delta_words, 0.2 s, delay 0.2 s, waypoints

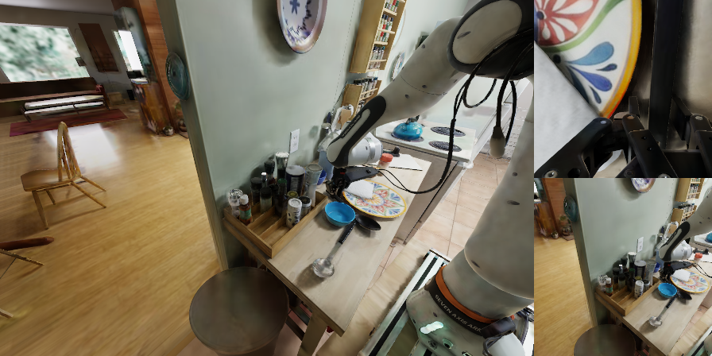R 325 553 666, 1 100 -1, -93 0 -37, 35. Camera 568, 0 57 82, 100 0 0

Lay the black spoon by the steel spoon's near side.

R left 5 down 1 near 1 tipaway 0 close 1
